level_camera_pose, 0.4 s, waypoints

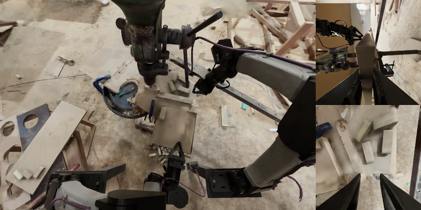R 190 545 286, -34 94 5, 57 16 81, 40. L 93 585 30, 24 4 97, -2 100 -4, 18. Camera 612, 1 94 35, 100 -1 0
R547636322466594505557516581040 L523646258524504597498600496018

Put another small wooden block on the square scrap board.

R541636325460592500542518589040 L523646258524504597500600496000
